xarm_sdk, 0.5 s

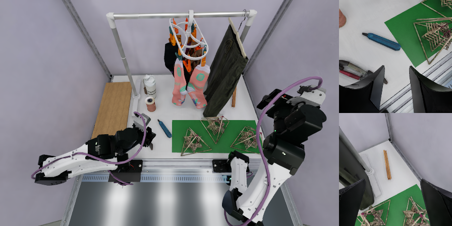R 187 -396 405, 89 -43 -13, -45 -89 -10, 86. L 127 131 228, 67 -56 -49, -57 -81 13, 39. Camera -122 17 865, 49 3 -87, 0 -100 -3
right.set_servo_cartesian([187.1, -396.4, 404.6, -141.5, -80.5, -64.8])
right.set_gripper_position(850)
left.set_servo_cartesian([126.7, 130.8, 228.1, 165.0, -59.7, -22.3])
left.set_gripper_position(385)

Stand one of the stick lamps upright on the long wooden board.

right.set_servo_cartesian([159.3, -443.5, 430.3, -153.0, -83.7, -67.9])
left.set_servo_cartesian([101.7, 50.3, 213.5, 169.1, -60.6, -36.6])
left.set_gripper_position(377)
